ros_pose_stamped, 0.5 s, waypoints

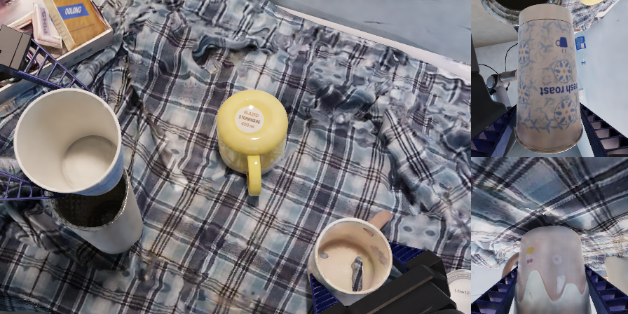R 334 -99 50, 53 46 -71, -65 76 1, 83. L 334 176 297, -5 -93 -35, 98 -12 16, 85. Camera 142 -5 871, 34 7 -94, 19 -98 0
right_pose: {position: {x: 0.3342, y: -0.0988, z: 0.0496}, orientation: {x: -0.320, y: 0.868, z: 0.134, w: 0.355}}
right_gripper: {position: 0.0831}
left_pose: {position: {x: 0.3336, y: 0.1757, z: 0.2969}, orientation: {x: 0.644, y: 0.511, z: -0.378, w: 0.425}}
left_gripper: {position: 0.0847}

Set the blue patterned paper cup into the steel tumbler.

right_pose: {position: {x: 0.3311, y: -0.1000, z: 0.0448}, orientation: {x: -0.321, y: 0.871, z: 0.133, w: 0.347}}
right_gripper: {position: 0.0610}
left_pose: {position: {x: 0.3341, y: 0.1861, z: 0.2971}, orientation: {x: 0.561, y: 0.570, z: -0.423, w: 0.427}}
left_gripper: {position: 0.0810}
